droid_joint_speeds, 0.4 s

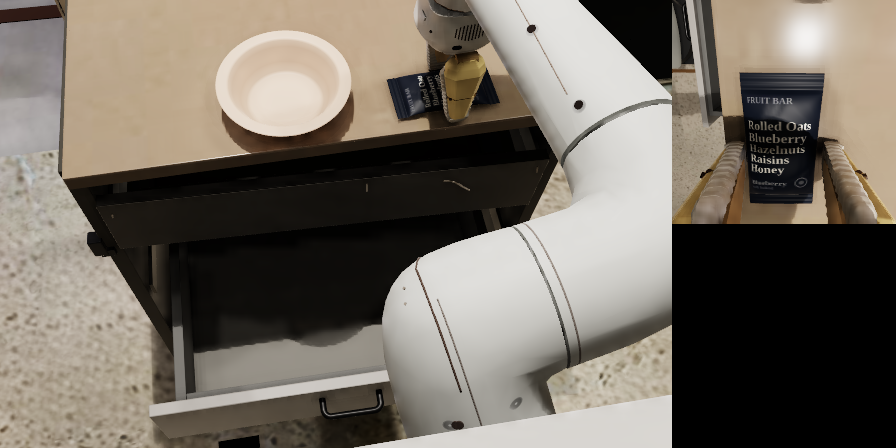R joints 19 42 -17 47 11 92 -83, 690 -180 10, 0 0 -100, 100 4 0, 68. Camera 152 39 690, 48 -8 -88, -16 -99 0

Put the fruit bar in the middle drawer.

[0.04, 0.01, -0.11, 0.00, 0.09, 0.01, -0.05, 0.91]
